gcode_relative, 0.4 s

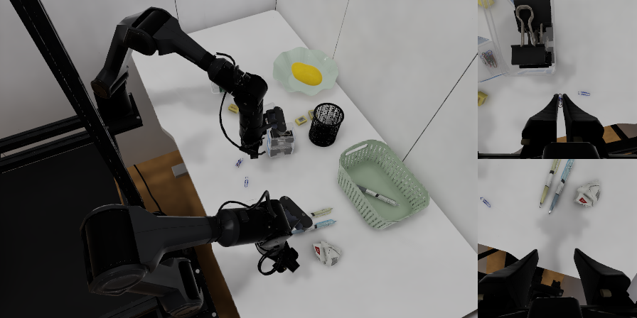R 206 -296 108, 14 10 -99, 31 -95 -5, 64. L 291 -13 67, 2 -2 -100, -31 -95 1, 7. Camera 38 -514 883, 21 50 -84, 92 -40 -1

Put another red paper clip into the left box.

T1 G91 G1 X0.0 Y0.0 Z0.0 A0.0 B0.0 C0.0 S63.9
T2 G91 G1 X22.9 Y37.9 Z2.9 A-0.1 B0.2 C7.8 S1.2
